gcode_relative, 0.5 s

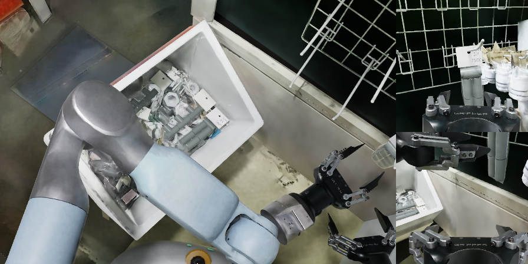R 303 -316 576, 78 25 -57, 29 -96 -2, 104. L 390 -307 696, 68 -72 -13, -73 -67 -10, 65. Camera 164 -2 1520, 26 5 -96, 18 -98 0

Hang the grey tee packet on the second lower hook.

T2 G91 G1 X-18.1 Y29.9 Z25.5 A0.1 B0.2 C-6.2 S66.4
